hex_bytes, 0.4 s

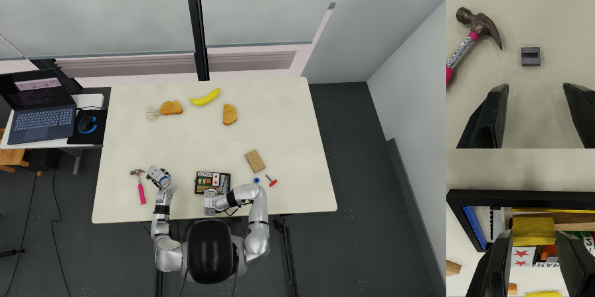R -50 1055 172, 3 93 35, -100 0 7, 35. L -325 1064 262, -56 65 52, 68 0 73, 47. Camera 1104, 0 94 35, 100 0 0

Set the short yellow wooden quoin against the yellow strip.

8028068247FF7F9803B3D8008008008008008006B1
